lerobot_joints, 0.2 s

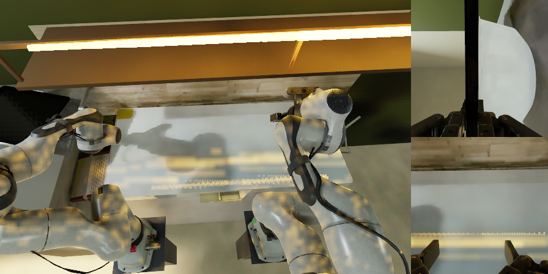R joints -6 -64 -7 -161 -1 125 -10, 350 -367 404, 48 1 -88, -1 -100 -2, 88. L joints 108 45 -89 -150 143 79 -39, 471 682 314, 30 95 -4, -3 -3 -100, 15. Camera -172 -8 1152, 52 -3 -85, -6 -100 0
{"right_j1.pos": -5.8, "right_j2.pos": -63.7, "right_j3.pos": -7.4, "right_j4.pos": -161.1, "right_j5.pos": -0.7, "right_j6.pos": 124.9, "right_j7.pos": -9.7, "right_grip.pos": 100, "left_j1.pos": 108.1, "left_j2.pos": 45.1, "left_j3.pos": -89.0, "left_j4.pos": -149.9, "left_j5.pos": 143.2, "left_j6.pos": 79.3, "left_j7.pos": -38.6, "left_grip.pos": 17}

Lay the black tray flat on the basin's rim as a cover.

{"right_j1.pos": -5.8, "right_j2.pos": -63.7, "right_j3.pos": -7.4, "right_j4.pos": -161.1, "right_j5.pos": -0.7, "right_j6.pos": 124.9, "right_j7.pos": -9.7, "right_grip.pos": 100, "left_j1.pos": 107.3, "left_j2.pos": 44.8, "left_j3.pos": -88.5, "left_j4.pos": -149.3, "left_j5.pos": 143.4, "left_j6.pos": 79.2, "left_j7.pos": -39.3, "left_grip.pos": 0}
